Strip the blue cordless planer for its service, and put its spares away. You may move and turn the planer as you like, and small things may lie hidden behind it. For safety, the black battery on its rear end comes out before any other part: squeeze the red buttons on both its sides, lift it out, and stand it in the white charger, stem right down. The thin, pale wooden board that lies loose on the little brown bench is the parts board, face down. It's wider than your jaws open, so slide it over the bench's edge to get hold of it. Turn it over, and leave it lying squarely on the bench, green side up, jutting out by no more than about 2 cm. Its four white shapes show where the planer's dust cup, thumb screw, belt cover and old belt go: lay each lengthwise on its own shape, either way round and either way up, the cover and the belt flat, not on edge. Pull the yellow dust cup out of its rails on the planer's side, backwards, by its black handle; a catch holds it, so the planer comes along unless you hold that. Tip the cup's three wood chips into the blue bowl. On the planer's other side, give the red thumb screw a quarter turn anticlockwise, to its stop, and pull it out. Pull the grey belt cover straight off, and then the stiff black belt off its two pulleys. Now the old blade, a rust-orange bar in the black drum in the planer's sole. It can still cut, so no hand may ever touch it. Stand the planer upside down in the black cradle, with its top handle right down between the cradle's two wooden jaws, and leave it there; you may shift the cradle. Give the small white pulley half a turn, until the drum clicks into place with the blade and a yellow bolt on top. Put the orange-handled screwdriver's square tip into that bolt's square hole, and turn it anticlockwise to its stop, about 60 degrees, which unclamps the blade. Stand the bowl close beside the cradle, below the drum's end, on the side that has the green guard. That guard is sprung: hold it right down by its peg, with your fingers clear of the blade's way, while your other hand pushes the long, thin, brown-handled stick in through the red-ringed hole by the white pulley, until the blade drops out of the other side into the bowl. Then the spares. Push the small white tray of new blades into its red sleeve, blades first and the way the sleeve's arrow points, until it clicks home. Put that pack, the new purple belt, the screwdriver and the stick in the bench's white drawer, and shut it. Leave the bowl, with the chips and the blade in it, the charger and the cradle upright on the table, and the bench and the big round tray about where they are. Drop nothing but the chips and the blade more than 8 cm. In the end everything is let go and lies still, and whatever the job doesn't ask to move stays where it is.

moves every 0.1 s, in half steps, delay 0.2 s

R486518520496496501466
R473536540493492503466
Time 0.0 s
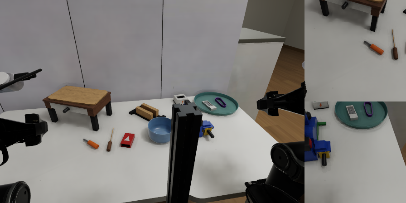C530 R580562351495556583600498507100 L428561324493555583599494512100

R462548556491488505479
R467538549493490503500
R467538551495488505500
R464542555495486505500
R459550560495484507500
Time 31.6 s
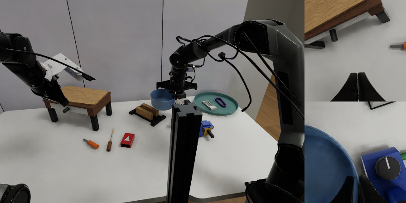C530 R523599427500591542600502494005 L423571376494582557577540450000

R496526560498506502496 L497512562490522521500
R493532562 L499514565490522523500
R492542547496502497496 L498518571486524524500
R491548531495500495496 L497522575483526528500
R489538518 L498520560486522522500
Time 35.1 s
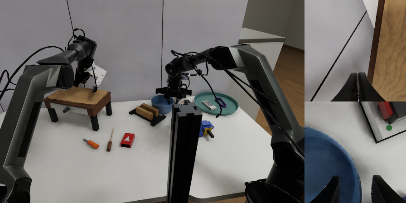C530 R523615443504592538599500488029 L417590446465583544477538410000

L503502496
hold
hold
hold
hold
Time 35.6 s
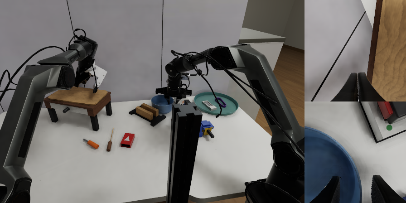C530 R523615443504592538599500488029 L418590445464583543477537410000

hold
R500474488 L500510498
R498446475 L500520498
R499440473 L500520498
R507438461500492498513 L502512502
R518442452500486498513 L503506505
R526442446501482496507 L502506502
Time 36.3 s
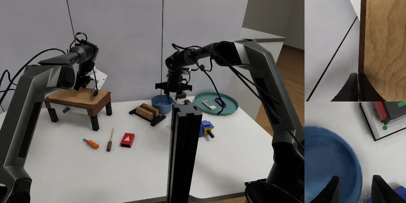C530 R523607441503592540599501489032 L418595444464584541477535409000

R528444442503480496500 L500508498
R529446440504478499500 L501514496
R529450438504476499500 L499518494
R528464432504476501500 L496518487496500497500
R531480426504478501500 L494518479492500499500
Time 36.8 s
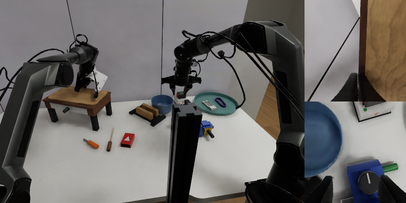C530 R529594429501592540600498500042 L418595444464582544477537410000

R534490423504480503500 L491518470490500500500
R532500422504480503500 L490520466488500500500
R531504424503482505500 L486518463486498500500
R528508430503484505500 L486520465486498500500
R519508449503488505500 L487520469488498500500
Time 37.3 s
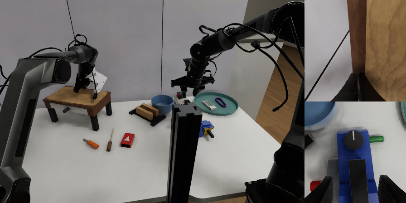C530 R535590415496591541599498514042 L418595443464582544475537411000

R509506473504492503500 L486520463486498502500
R503502492 L483520456484498501500
L480520450481498503500
L478520450481498503500
L481518458484496501500
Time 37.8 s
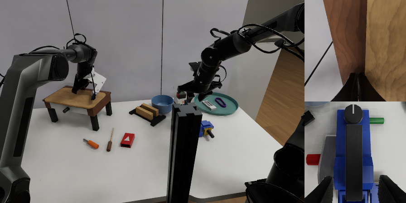C530 R539590405491591541598499522042 L418595438464584541474533409000

L481512468487496502500
L482506475490496500500
L484500477490496500500
L483496479490496500500
L485496483492496501500
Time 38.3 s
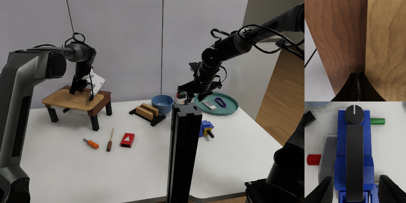C530 R538590405491590542598500522042 L417596434463585538474529408000

L488490488
L489486492
L491486494
L493490495
L492492497
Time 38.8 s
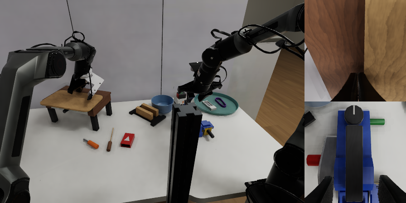C530 R539590405490590542598500522042 L416595432461586534474525407000

L492492497
L492492497
L492492497
L494492497
L496494499
L498496500
